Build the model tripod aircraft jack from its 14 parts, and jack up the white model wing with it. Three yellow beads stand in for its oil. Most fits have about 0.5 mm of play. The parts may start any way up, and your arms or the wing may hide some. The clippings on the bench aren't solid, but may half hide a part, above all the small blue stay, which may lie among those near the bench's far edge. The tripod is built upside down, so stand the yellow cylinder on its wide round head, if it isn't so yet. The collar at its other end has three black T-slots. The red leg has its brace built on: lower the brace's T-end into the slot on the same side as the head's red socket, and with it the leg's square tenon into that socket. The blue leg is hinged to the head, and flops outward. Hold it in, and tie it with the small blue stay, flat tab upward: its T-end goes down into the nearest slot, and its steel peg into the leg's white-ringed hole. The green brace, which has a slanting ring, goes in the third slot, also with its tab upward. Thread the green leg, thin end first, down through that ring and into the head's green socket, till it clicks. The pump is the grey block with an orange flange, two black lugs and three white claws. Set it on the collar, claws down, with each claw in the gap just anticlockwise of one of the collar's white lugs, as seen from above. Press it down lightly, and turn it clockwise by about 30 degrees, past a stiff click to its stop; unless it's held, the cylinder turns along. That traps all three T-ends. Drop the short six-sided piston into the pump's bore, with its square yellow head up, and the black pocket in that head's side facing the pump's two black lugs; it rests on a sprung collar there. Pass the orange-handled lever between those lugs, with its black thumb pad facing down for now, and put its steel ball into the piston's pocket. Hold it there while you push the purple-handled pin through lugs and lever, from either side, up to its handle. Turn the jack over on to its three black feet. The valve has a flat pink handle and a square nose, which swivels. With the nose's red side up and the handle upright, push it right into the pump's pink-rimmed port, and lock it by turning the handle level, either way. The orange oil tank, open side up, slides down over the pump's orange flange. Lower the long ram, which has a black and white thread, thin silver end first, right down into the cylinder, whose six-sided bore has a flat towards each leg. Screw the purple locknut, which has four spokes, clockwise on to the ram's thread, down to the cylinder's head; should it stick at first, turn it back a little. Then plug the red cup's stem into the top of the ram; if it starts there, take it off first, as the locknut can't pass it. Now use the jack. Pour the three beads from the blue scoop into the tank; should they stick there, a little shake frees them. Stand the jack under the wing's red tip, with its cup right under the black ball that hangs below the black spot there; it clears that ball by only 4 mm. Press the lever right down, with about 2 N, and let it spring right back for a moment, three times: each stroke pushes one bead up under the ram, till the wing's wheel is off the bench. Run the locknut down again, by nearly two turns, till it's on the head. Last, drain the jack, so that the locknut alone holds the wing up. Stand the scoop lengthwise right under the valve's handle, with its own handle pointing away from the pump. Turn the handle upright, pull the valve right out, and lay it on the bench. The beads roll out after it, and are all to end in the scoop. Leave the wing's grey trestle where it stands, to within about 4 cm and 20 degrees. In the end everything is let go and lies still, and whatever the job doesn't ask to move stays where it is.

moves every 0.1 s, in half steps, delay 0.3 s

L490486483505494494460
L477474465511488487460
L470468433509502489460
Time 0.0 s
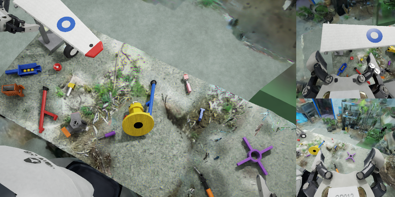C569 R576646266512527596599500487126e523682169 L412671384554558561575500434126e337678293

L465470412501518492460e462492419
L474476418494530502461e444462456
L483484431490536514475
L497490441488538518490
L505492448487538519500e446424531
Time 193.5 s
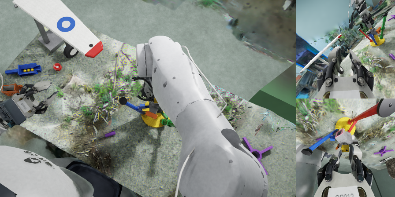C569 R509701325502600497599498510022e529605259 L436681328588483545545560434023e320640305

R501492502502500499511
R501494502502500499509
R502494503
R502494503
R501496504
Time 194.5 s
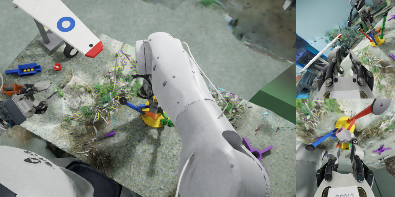C569 R509696325503600498599497510031e529602258 L436681328588483545545560434023e320640305

R500488503
hold
hold
R509492491500500510500 L470498496502502506510
R520484486501500519500 L441498493503502510510
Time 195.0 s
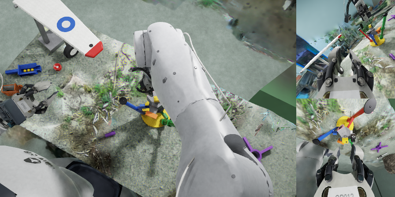C569 R509688325503600498599497510031e529599255 L436681328588483545545560434023e320638305

R529486479505506538500 L401502502512508528506
R529492475507510554500 L378504508521514544500
R531498471507516559500 L380506514527518555500
R527500469509518557500 L392508510525520556500
R523500467509522557500 L411506509525522553500
R522502465508526556500 L424504510525524553500
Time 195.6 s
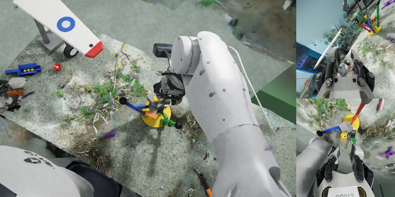C569 R514685321472596502596527507031e541605245 L416680328593498536525575439032e319614302

R521502463505530553500 L442504512525526553500
R521502463505532553500 L454504511524526554500e535428456
R519500462504534551500 L470504509523528553500e534440458
R518502460501536550500 L480500514525530549500
R517502458498536548500 L494504512522532548500
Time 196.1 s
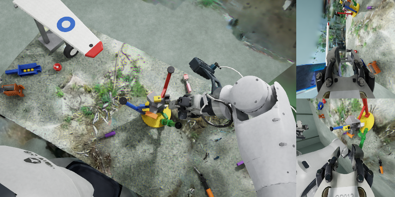C569 R519684313432571520571570492031e555619225 L396683329591537519474586457032e329585294

R519504457496538547500 L501508509522534548500
R519502457494540546500e494558401 L518510504521536547500
R519504454491542546500e484556398 L527514503520538545500
R518502456488542543500 L543518499521542544500
R516502454486542542500 L555522498520542542500
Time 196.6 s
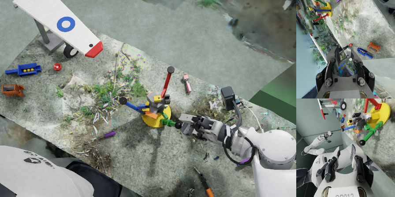C569 R524683303419537546529593476031e558632203 L392686331569572507429569486032e339572288

R518502453482542540500 L575528491519546541500
R520504452478542538500 L584534487519550538500
R521502451477542536500 L601542477517552534500
R521500451474540536500 L611548473516554533500
R523504449469540532500e428510419 L622554465514554527500
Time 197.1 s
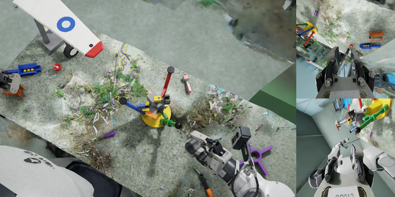C569 R530684292433517572481590461031e550644178 L404692332537593503410536525032e352569296

R526506450466538529500e429498428 L626560460511552522500
R528512446461534525500 L625564451507550517500
R529512445457534523500 L625564448508548514500
R531514446454530518500 L619564443507544510500e636560519
R531516446449526514500e473456475 L619562440503544505500e622566506
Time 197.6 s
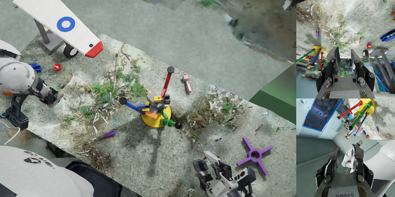C569 R537685280457524587441566453031e533648157 L431705326515599506424507565032e383573315

R533522447447524508500e495436489 L616564435501542502500
R532530445443520506500 L612566433500540500500
R533536447441516503500 L585558444500528500500
R532538452441512500500 L564550462499518498500
R532546458440510496500e549428541 L532528482499510498500
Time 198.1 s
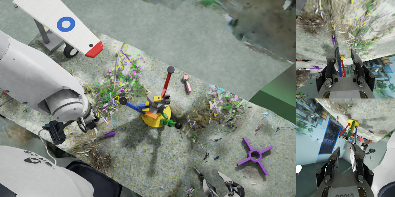C569 R546690266474557578420533450031e525640150 L459720313511599506454499589032e414587318

R528552463441508493500e558436554 L511510492e499520513
R521566471440506491500 Le488512518
R516572481439506490500 L502500496
R503586498440510491500
R493598510443512492500
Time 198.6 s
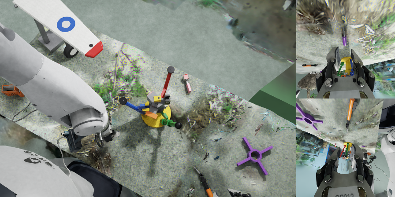C569 R554702255483590541414507450031e535628159 L470728306512599505465500594032e425597316

R483592514463510497500
R482580516480508499500
R491546501490506500500 Le493508510
R492518499 Le493508510
hold
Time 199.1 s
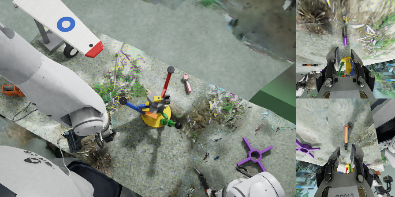C569 R555723256492600500409493459031e551640178 L470728306512599504465500594032e424597318

hold
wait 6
R498524501498500504500 L504524502500498500495
R496546501496500508500 L508546504500498500495
R494536499497500507500 L502538503
R496520498 L500522503
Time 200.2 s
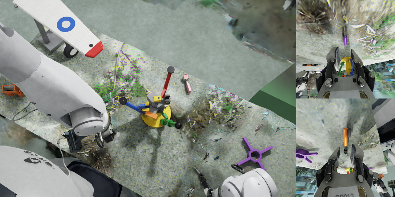C569 R554728256492600497409491460031e552643181 L470729306512599504465500594032e424599319

R499516498 L501518502
R496520498 L501522502
R494520499 L500522500
R496512501498500501468 L500514500500500500472
R498506501500500500468 L500506500500500500472
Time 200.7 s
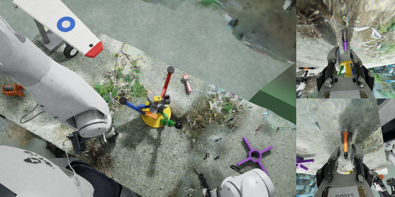C569 R553735256489599496409488461031e553645183 L471736307512599504464500593028e426605320

R498500501500500500480 L501502502500500500484
R498500501500500500486 L498502501500500500490
R497500500500500500486 L498502501500502500490
R497500500500498500487 L497502500500502500490
hold
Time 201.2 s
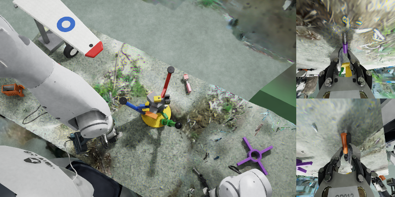C569 R553737256489599496409488461014e553646184 L472738307512599504464500593011e427607320

hold
R500486500 L498486501
R500470500 L498472501
R502460503 L501460502
R503458505 L503458500
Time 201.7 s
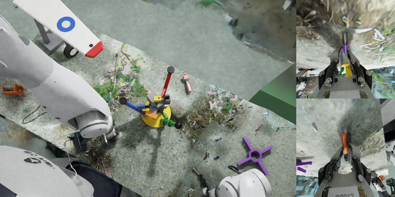C569 R553736255489599495409488461014e553646184 L472738307512599504465501594011e427606320

R503474505 L503474500
R503488505 L503490500
R502496503 L500498497
R502496503
R504496502
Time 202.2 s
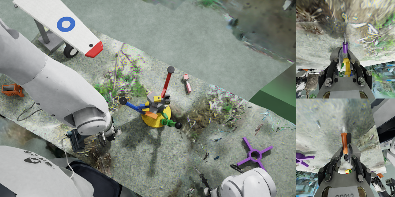C569 R553730255489599495409488460013e552644182 L471731307512599504465500594011e425601319

R502496503
hold
hold
hold
hold
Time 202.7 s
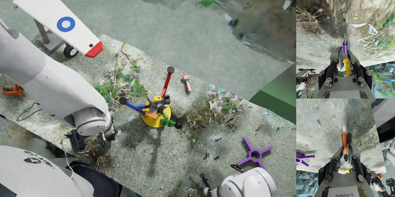C569 R553729255489599496409488460013e552644182 L471731307512599504465501594011e423600320

R500472510504498499490 L497474500493496490490
R498444521510496497490 L495450496483492480490
R503422557532490490490 L456430507482472486490
R505412583550484487490 L420424515482456496490
R506424594556480485490 L408430526489448505490
R507440596557480484490 L411442536495442513490
R498458594556480485490 L423450540502442516490
R497468593554480486490 L435454546506442515490
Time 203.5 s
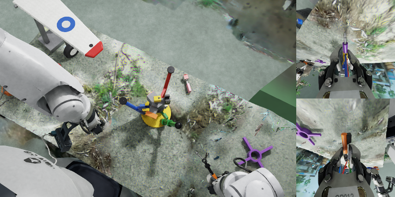C569 R553714269495598521412505452013e550639178 L461717308520598496444515582011e405591325

R493478591554480486490 L453458551510442510490
R493486591554482486490 L466460556515442507490
R486498588552480487490 L493462559516442501490e497472475
R482504589551480489490 L515462563517444496490e516470471
R476512588552480490490 L550464575515446487490
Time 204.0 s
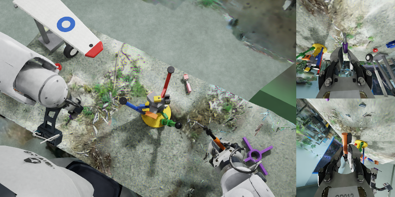C569 R554702295500574567425545451013e549638176 L444705319508599507408504540011e389582324

R471516587554480489490 L578466575514446478490
R455532581552482487490 L611474566510454469490
R444542579552482487490 L625484556505464465490
R433550555534486493490e485598555 L633494545502476462490
R436550531517492496490e477580533 L635500539501484460490
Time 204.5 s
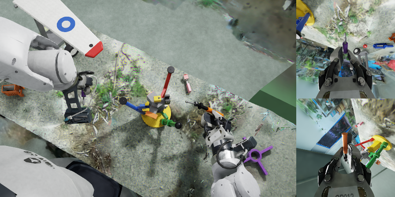C569 R549700319493531595441575471013e553649186 L455696335511597522401514491011e393579320

R466526512507498500490 L636510526498492462490
R487512502 L638516522499500464490
L637526510500514466490
L634534503501522467490
L603536496502528479490
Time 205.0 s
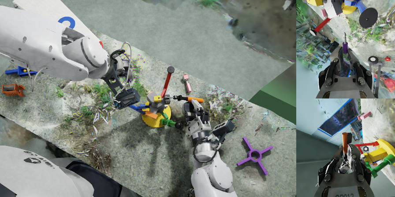C569 R537708329485510598447583484013e551666197 L489694345540588526415546475011e403588324

L575534491504530488490
L536520499502516496490
L508512501
L500504503
L500504500
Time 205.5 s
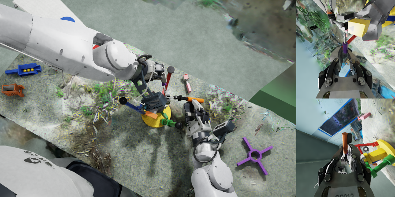C569 R537709329486510598447584484013e551666197 L515700345561577516423563494011e415602327

L500504500
L499504498
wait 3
R498500501500500497490
R496500501499498496490
R496500501498498494490
R496498501500498493490
R496498501
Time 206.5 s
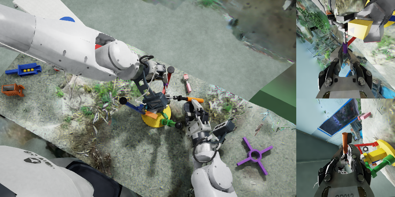C569 R537709329485510598448584484013e551666197 L516701345561577516422563494011e416603327

R494500499
R493500500
R493502500
R493504497
R492504499
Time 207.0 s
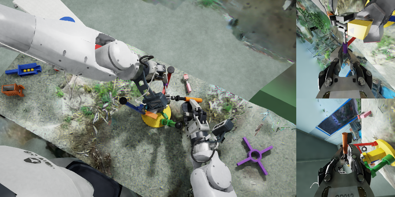C569 R535708329484510598451586483013e551666197 L516701345561577516422563494011e416603327

R492504499
R492502499
R489502498
R489502498
R493504497
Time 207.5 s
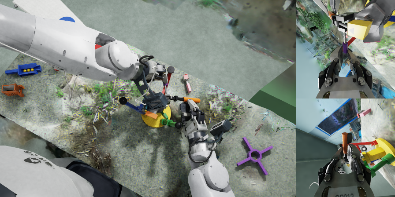C569 R533709329485510598451586483013e551666197 L516701345561577516422563494011e416603327

R493504500
R490504500
R492502499
R496502498
hold
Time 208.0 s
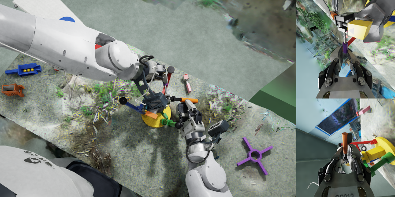C569 R531709329485510598451586483013e551666197 L516701345561577516422563494011e416603327

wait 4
L498498497499496498490
L494498492499494498490
L497496492499494498490
L502494496
L504492499e505490494
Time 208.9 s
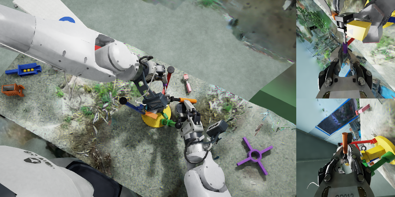C569 R531709328485511598451586483013e551666197 L515702345561578517422563492011e416603327

L503494500e505490494
L501496502
hold
hold
hold
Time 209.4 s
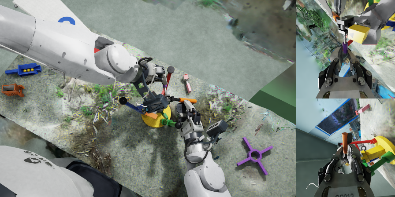C569 R531709328485511598452586483013e551666197 L515701344561577518423563490011e416602326

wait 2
L500498500502498499490
L499500498
L498502494
L501500494e509490489
L501500492e511488487
L501500492
L501500492
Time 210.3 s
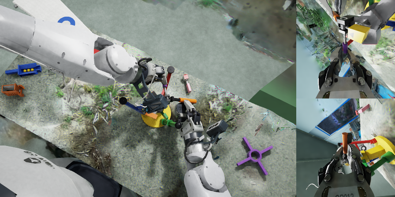C569 R531709328485511598452586483013e551666197 L515701344561577519423564490011e416602326

L500500490
L501502487
L501502484
L503502483
L503500480e511490487
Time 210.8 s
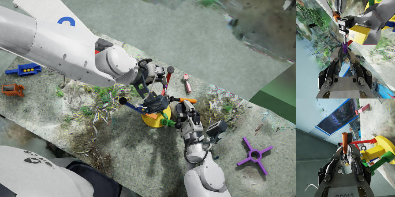C569 R530709328484510598452586483013e551666197 L515701343561577520423564490011e417600324

L502500486e511490487
L502500489
L501500487
L501500484
L502500482
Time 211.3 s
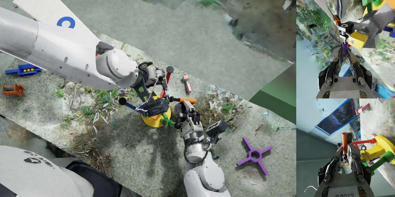C569 R530709328484510598451586483013e551666197 L515701341561577519423563490011e419599323

L503500480
L504500478
L504500478
L503500483
L501500487
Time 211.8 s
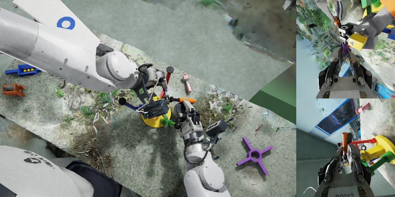C569 R530709328484510598452586483013e551666197 L516701340561577520423563490011e419599322

L502500486
L502500486
L502500486
L502498489e507492490
L501498487e507492490
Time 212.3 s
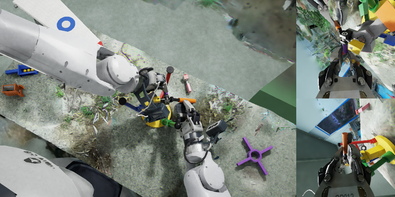C569 R530709328484510598452586483013e551666197 L516701337561577519423563490011e420598322

L502498489
L502500489
L500500490
L501500492
L501500492
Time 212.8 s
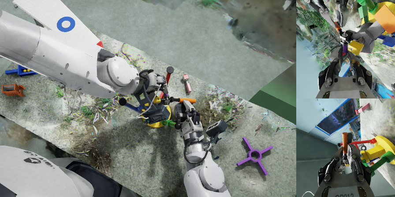C569 R530709328484510598452586483013e551666197 L516701336561577520423563490011e421597320

L501502492
L501502492
L501500492
R501500502500500500514 L501500492498502501514
R501500502500500500512 L501502492498502501512
R500500500500500500510 L501502494500500500509
R493496500
R494496499
R497498500
hold
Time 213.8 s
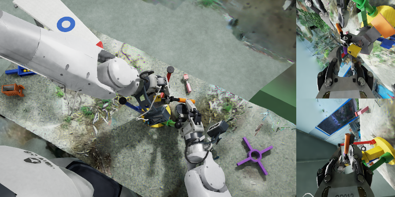C569 R531710328485511598452586483023e551666197 L516701335561577519423563491022e421597320

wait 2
R502496482
R505496462
R505500469
R502502472 L490486497
R502498469 L484476494
R504502468 L482472496
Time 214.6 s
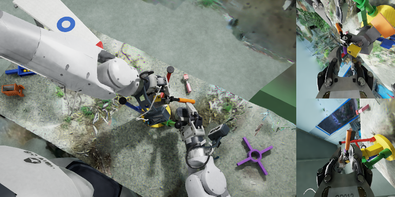C569 R532708324485510598452586484024e551664194 L516701335561577519423563491022e421597320

R502502482 L488484496
R500502493 L490488497
L490486497
L492484499
L493486497
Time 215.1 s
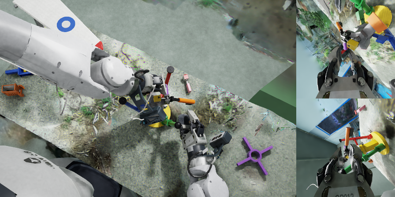C569 R532708319485510598452586483024e551660190 L513697334561577519423563490022e418593320

L493490497
L493490497
L492490499
L493490497
L497494500
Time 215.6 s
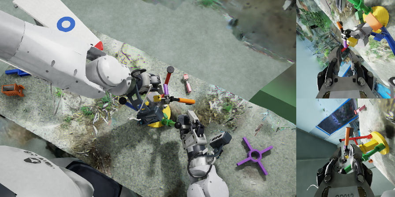C569 R532708319485511598452586483024e551660190 L511695333561577519423563490022e416591320

L500496500
hold
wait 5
R501500477501500492540 L483484497497498500500
R502498454504498485540 L468468493
R505492438504496470539 L441456490485488496500
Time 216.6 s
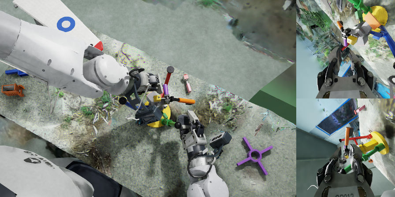C569 R532708319485511598452586483024e551659189 L510693333561577519423563491022e413589320

R506484432504494458519 L419452489473480492500
R501474436503492456508 L407462493467476489500
R493470439500490456500 L405476491466476487500
R486462446500488456500 L402494493464476491500
R481460449499486457500 L404500497464474491500
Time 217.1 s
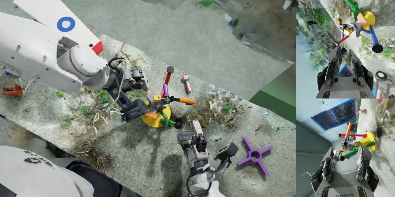C569 R533705306484511598475596485073e551650183 L497684331562577515428564474022e399583322

R477458457494484457500 L407508497464474491500
R476456463493482459500 L411514495463474489500e385536511
R475452471494480460500 L413520498463474489500e387546504
R473456475491478460500 L414524497463474489500
R473458480491476460500e473426490 L417530497464474491500
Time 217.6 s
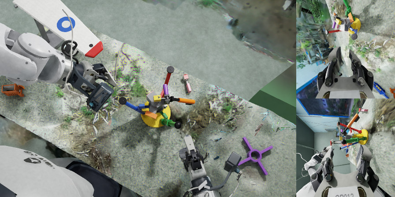C569 R529697293477521595516597482074e548631174 L474682330568574505443557440022e371585326

R476458483489474461500e473430492 L420532498464472491500
R476468483488472462500 L423540498464472491500
R478466486489472464500 L426544496463474489500
R480468489489472464500 L432552497461474491500
R481468491489470464500 L436556499461472491500
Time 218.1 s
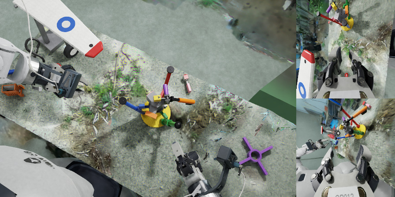C569 R522688286468540586552583480074e541614170 L454688330574567499465538414022e346597323

R484470494489468464500 L447572501464472491500e462558485
R488472496490468465500 L454584498464472491500e489548505
R489474498488468466500 L476582497475482496500
R492478499488468466500 L493572497486490500500
R494478502490468468500 L501540494494498502500
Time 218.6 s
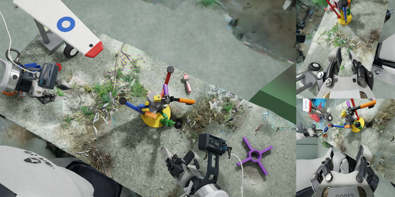C569 R517682282462561570578561489074e537607169 L440701329581558497489510401022e332611318

R495480503490468468500 L498518494
R497482507490468468500
R497482507490466468500e520484545
R500484507490466468500e514470551
R503488508490466468500
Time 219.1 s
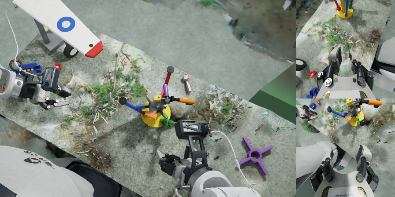C569 R515678281465579550593536508074e540607173 L438712329582557497496500400022e337614324

R500492507494480482500 Le510492507
R499496506498494494500 Le509492506
hold
hold
hold
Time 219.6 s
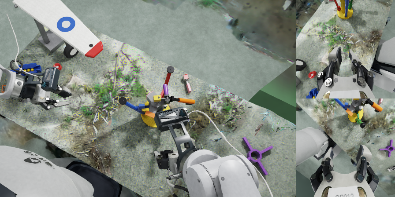C569 R515675281473589536594517528074e543601183 L439712329582557497496500400022e338614324

hold
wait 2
R504496502495486489500
R505494504490472475500
R505494511488466469500
R505494511488464469500
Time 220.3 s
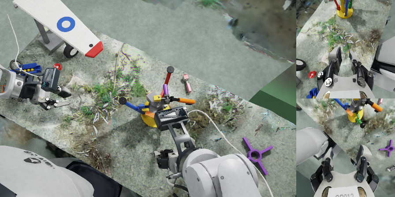C569 R515675282474590535594516530074e543600185 L438712329582557496496500400022e338614325

R508496514488464469500
R506496515488464469500
R507498517491464470500
R508500519491464470500e482476554 Le509492506
R507502520489466471500 Le512492506
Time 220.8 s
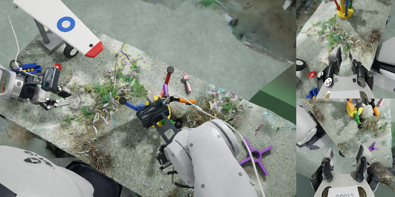C569 R517673284491598520583497556074e538588199 L438712329582557497496500400022e338614325

R505502524489464471500
R506502525491464470500
R504504527492464471500
R504508529490462473500
R502510530490462473500
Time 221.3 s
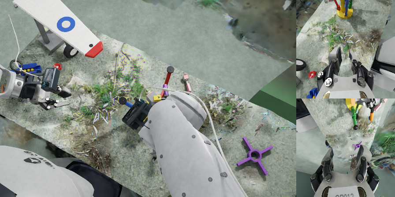C569 R519673289513598512558483580074e533581213 L438712329582557497496500400022e339613325

R500514534491464474500
R498516536493462473500
R495520538491462474500
R491522536491462474500e489514557
R489526540493462476500e490518559
